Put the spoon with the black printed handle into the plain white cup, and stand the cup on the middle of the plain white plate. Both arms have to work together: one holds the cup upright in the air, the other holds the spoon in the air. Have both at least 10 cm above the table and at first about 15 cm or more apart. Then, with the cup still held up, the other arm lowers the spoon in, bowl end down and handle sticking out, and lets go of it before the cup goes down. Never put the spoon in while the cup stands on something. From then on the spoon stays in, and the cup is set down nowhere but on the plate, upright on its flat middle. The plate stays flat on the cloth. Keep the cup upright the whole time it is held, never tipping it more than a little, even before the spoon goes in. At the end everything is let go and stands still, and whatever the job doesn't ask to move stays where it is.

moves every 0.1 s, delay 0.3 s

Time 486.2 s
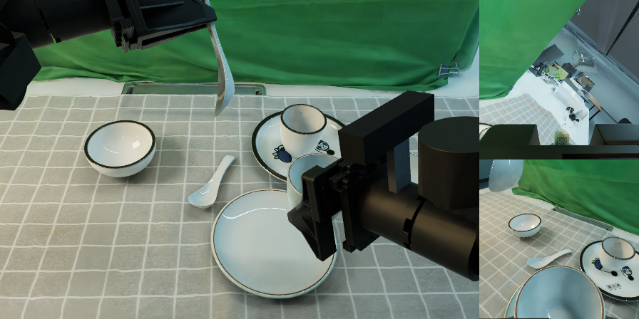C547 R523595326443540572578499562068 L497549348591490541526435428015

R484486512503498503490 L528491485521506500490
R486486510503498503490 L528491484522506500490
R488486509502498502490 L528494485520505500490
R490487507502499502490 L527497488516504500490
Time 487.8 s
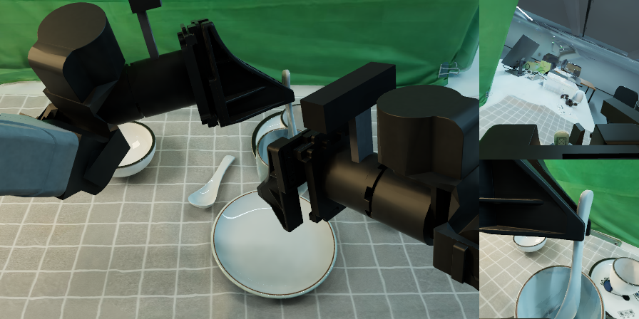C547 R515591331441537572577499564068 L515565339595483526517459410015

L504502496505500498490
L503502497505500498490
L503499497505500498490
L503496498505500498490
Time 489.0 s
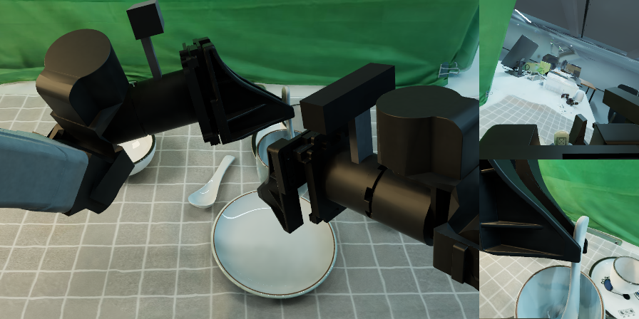C547 R515592331441537571577499564068 L516569338595482525517462409015

hold
hold
L500499500500500500520
L500499500500500500520
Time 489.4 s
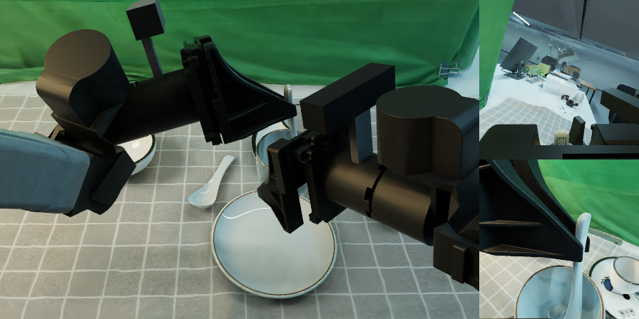C547 R515592331441537571577499564068 L516568337595481525517463408015

L500499500500500500519
hold
hold
hold
hold
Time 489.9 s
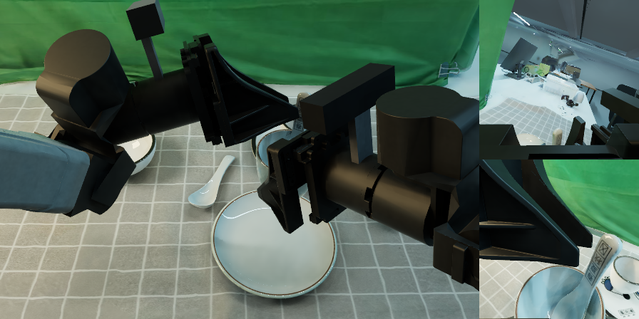C547 R515592331441538571577499564068 L516568337595481525517463408034

hold
L491497497
L482495495
R498502503502500502490 L469493492500502503500
R496505505505500504490 L459489489500503506500
R496506506506500504490 L460488488499504507500
R497519504504500503490 L461491484498506509540
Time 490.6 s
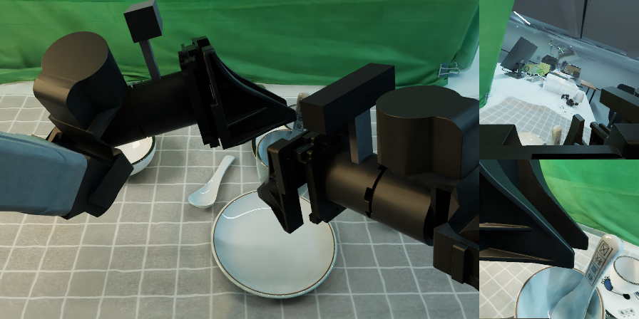C547 R515592331441537571577499564068 L514569337595481525517463409034

R499529502503500502490 L461499482495508511540
R499531501503500502490 L463505482493508512528
R500537500 L464505483493507512506
R500538500502500501490 L467503484494507511500
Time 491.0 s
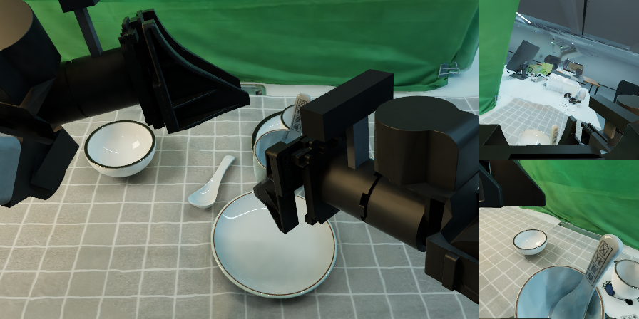C547 R514594333440533573577499564068 L502562335596485525519467407057

R500530501502500502490 L475501486495507508500
R501528499502500501490 L480498488497506506500
R501526499502500501490 L483498489497506505500
R501524499501500501490 L488497491498505504500
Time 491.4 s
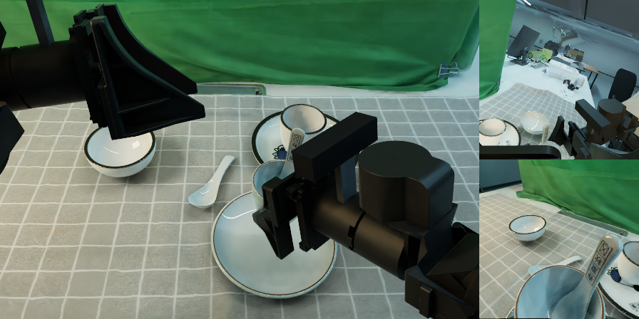C547 R515609332441536572577499564068 L489562332597496522520465408074

R502524497 L492495493499504502500
R503517497500500500490 L496495494500503501500
R503512497 L497495495
R502506498 L497494496
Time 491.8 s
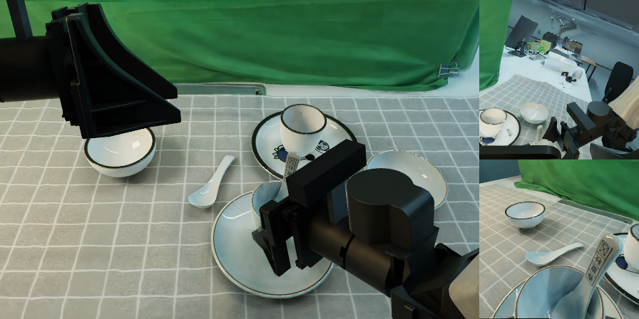C547 R515617332441537572577499564068 L486563330598501519518463409074

R502504498 L497493497
R503505497500500500514 L498493498
R503506497500500500508 L498494499
R503506496500500499507 L499497499
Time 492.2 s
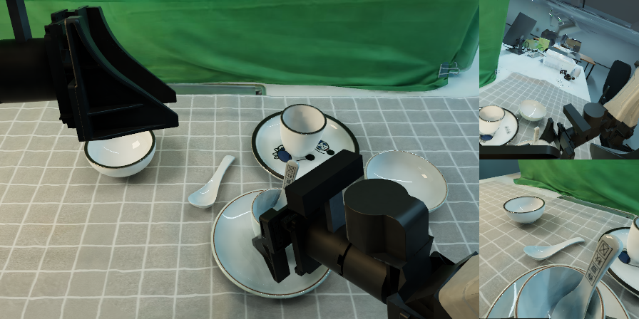C547 R515619331441537572577499564068 L486563329598501518517463409074

R504507496
R504510495
R504510495498500498500
R508510491497500497500
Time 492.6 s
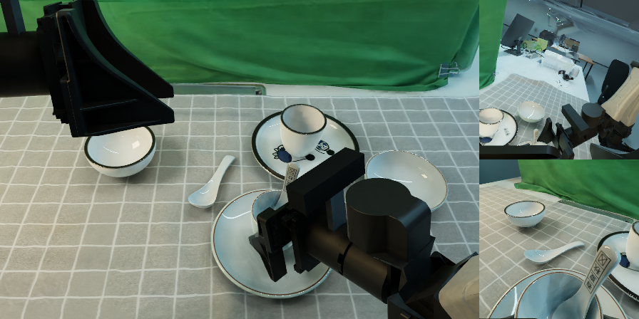C547 R515618332440534572577499564075 L485561329599501517516464408074

R512508486497500497500
R519507477496500496500
R524502471495500496500
R517497479497500497500
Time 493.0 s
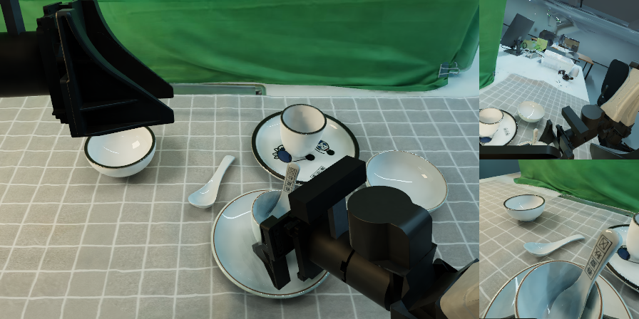C547 R517622329441539571577499564075 L485561329599501517516464408074

R517488480496500497500
R520485477495500495500
R518488478495500495500
R516484480494500495500
